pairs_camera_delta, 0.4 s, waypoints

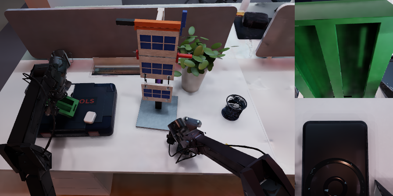R 176 193 853, 20 16 97, 94 25 -24, 85. L -373 14 791, -37 37 85, 18 -87 46, 78. Camera 815, -3 -61 -79

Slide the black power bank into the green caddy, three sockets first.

R: position x=+1 y=+0 z=+1 rotation rx=+0.0 ry=+0.0 rz=-0.1 grip=-42 | L: position x=+0 y=+0 z=+0 grip=-41
